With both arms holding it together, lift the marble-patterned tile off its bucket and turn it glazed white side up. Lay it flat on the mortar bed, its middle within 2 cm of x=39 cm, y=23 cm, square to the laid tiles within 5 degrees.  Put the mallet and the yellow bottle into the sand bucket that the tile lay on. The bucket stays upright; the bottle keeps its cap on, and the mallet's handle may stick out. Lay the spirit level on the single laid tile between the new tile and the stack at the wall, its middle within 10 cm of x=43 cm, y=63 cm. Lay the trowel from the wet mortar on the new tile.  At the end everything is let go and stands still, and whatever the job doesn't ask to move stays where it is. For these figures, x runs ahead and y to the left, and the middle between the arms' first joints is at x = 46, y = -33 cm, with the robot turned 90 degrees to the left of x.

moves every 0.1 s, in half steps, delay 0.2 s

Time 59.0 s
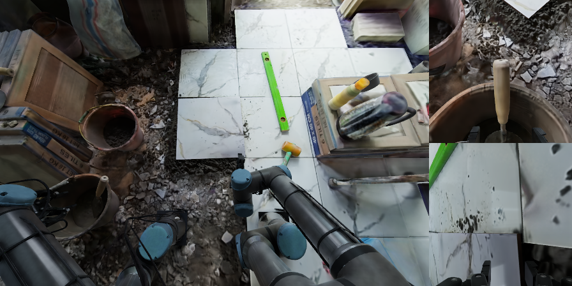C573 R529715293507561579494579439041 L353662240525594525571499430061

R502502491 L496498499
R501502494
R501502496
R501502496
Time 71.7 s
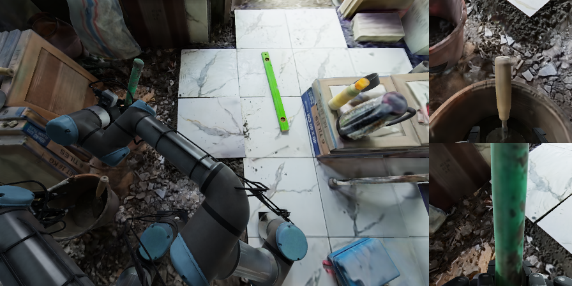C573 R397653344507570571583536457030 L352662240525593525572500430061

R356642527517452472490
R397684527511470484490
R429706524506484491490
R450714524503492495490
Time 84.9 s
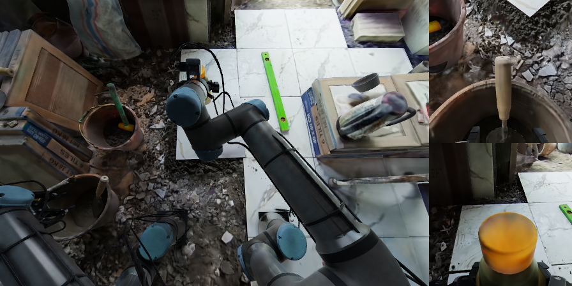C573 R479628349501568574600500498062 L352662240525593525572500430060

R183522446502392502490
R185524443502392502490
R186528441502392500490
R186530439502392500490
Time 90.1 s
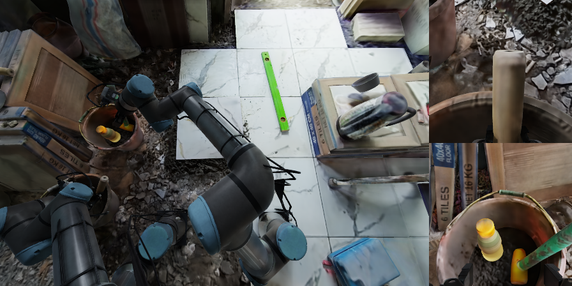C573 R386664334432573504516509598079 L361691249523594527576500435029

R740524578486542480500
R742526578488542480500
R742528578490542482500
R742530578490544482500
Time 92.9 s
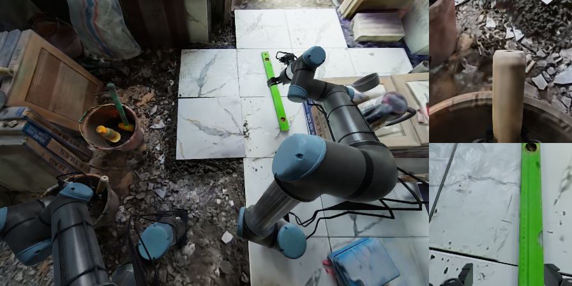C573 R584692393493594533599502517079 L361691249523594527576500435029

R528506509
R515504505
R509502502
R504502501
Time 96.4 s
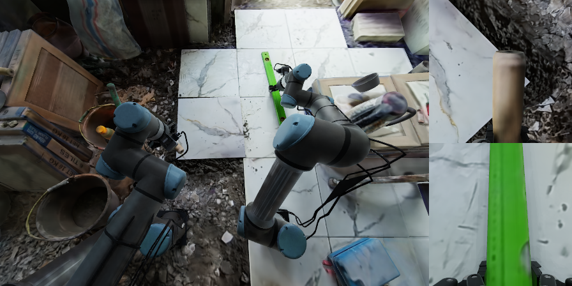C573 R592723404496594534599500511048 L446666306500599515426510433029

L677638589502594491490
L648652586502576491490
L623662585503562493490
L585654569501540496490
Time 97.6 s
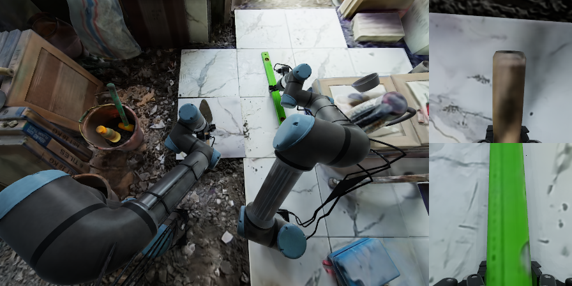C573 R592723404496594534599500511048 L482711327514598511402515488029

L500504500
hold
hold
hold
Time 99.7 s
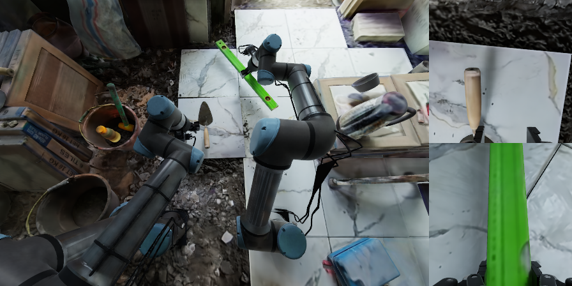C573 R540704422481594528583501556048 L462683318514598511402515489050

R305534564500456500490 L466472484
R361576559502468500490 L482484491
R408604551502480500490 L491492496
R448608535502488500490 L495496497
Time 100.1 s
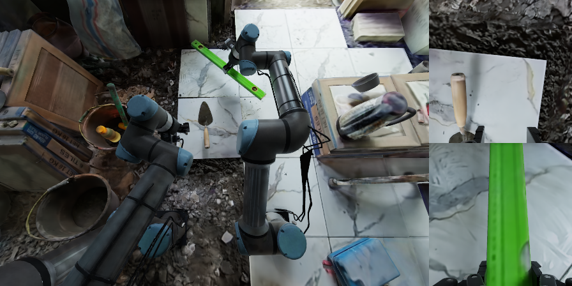C573 R513702429475594523570501572048 L454677314514598511402515489050

R474602522
R487580515
R494562509
R497540507
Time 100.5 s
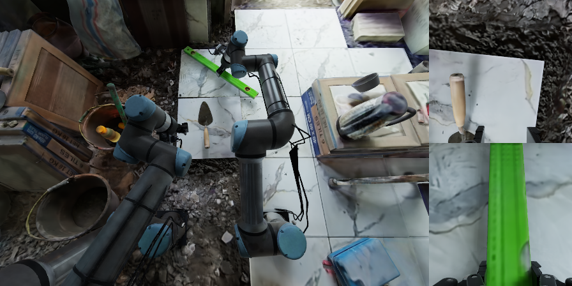C573 R504715434474594521565501576048 L453676314514598511402515488050

R499522504
R498512502
R498508502
R500504502
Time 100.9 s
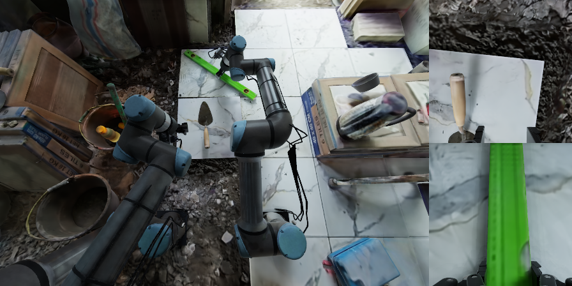C573 R504720434474594522564500577048 L453676314514598511402515488050

hold
hold
hold
R500500500500500500524
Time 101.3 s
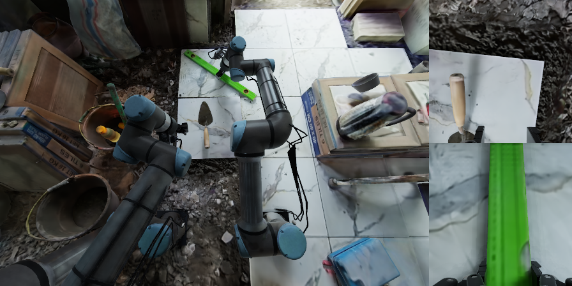C573 R504721434474594522564500577048 L453676314514598511402515488050

R500498500500500500524
R500498500500500500524
R502498500500500500524
R504486497500500500523
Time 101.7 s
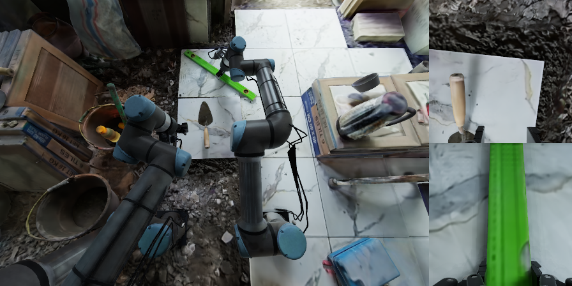C573 R504721435474594522564500577048 L453676314514598511402515488050

R507474494500500500508
R516440487
R526408478
R534368456
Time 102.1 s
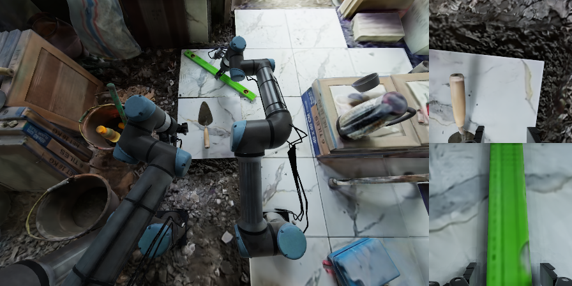C573 R504720434474594522564500577072 L453676314514598511402515488050

R538336437
R536328423
R534330414
R525360423
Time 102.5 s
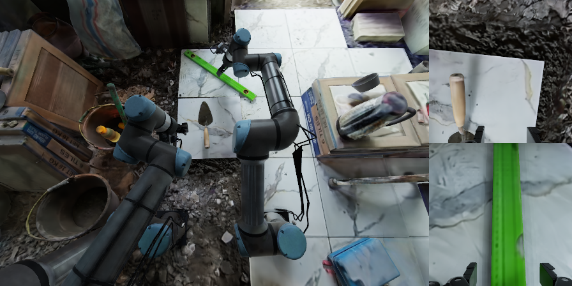C573 R507706430474594522564500577072 L453676314514598511402515488050

R520388435
R514426456
R509454472
R505474485
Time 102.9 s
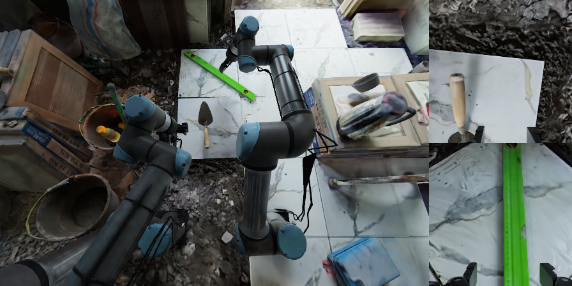C573 R511689421474594522564500577072 L453676314514598511402515488050

R502486491
R501492496
R501496496
R502496498
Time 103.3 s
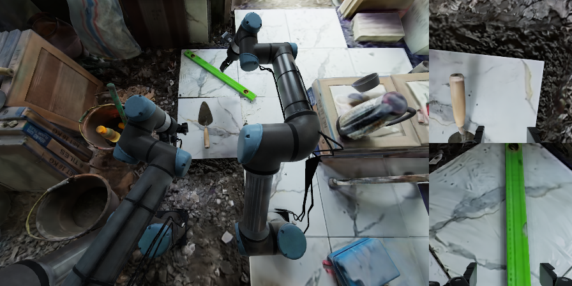C573 R511685419474594522564500577072 L453676314514598511402515488050

hold
hold
hold
hold
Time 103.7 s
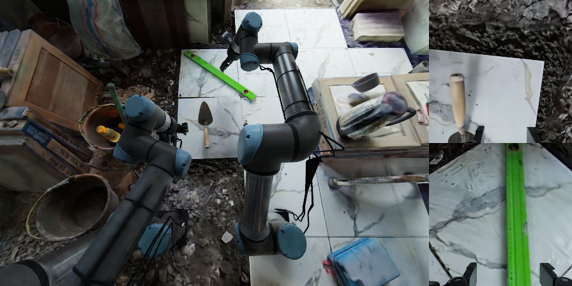C573 R512684419474594522564500577072 L453676314514598511402515488050

hold
hold
hold
hold
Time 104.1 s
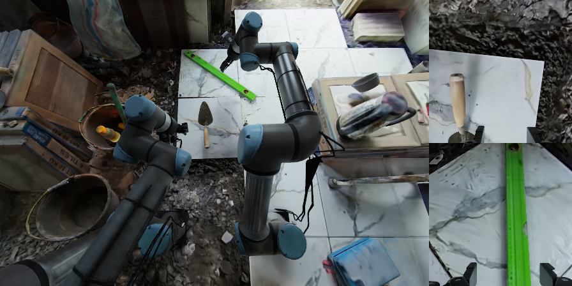C573 R512684419474594522564500577072 L453676314514598511402515488050

hold
hold
hold
hold
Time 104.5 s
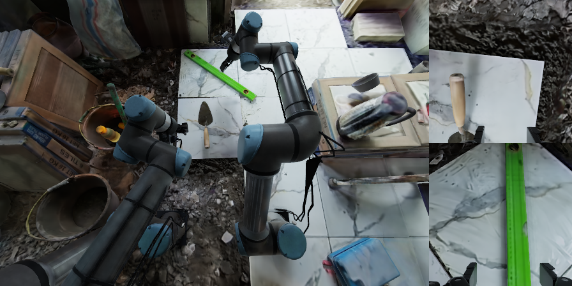C573 R512684419474594522564500577072 L453676314514598511402515488050

hold
hold
hold
hold
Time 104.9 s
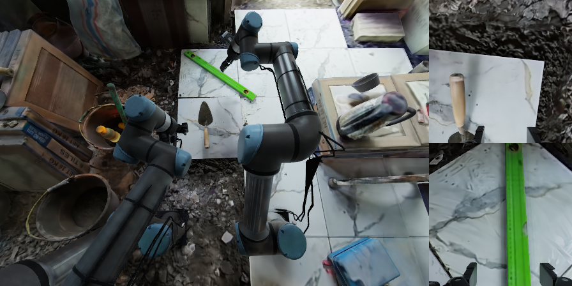C573 R512684419474594522564500577072 L453676314514598511402515488050

done
